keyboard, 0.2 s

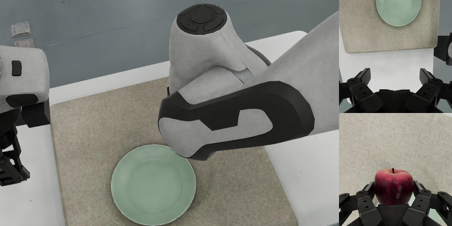R 43 701 371, 0 100 0, 56 0 -83, 64. L -224 516 244, 0 100 2, 21 2 -98, 85. Camera 839, 0 86 51, 100 0 0

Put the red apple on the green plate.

R> a19 f4 s20 x40
